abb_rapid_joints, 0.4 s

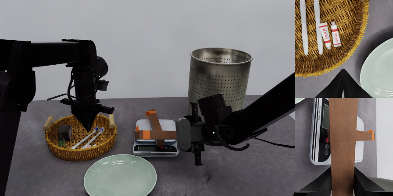R joints 28 83 33 19 -1 -75, 350 -122 104, 73 41 -54, 59 1 81, 23. L joints -22 119 109 -79 -1 3, 378 160 116, -1 1 -100, -43 -91 0, 0. Camera -327 3 545, 91 -3 -42, -3 -100 0
T_ROB_R: MoveAbsJ [28.0,83.0,32.7,18.7,-0.8,-75.4], vmax, fine, tool0;
T_ROB_R: g_MoveTo 23.5;
T_ROB_L: MoveAbsJ [-21.6,119.3,108.9,-78.6,-1.4,3.3], vmax, fine, tool0;
T_ROB_L: g_MoveTo 0.0;

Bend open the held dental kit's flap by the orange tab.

T_ROB_R: MoveAbsJ [28.3,85.1,30.8,27.6,-5.7,-83.8], vmax, fine, tool0;
T_ROB_R: g_MoveTo 18.4;
T_ROB_L: MoveAbsJ [-26.9,115.4,109.4,-83.0,0.1,4.4], vmax, fine, tool0;
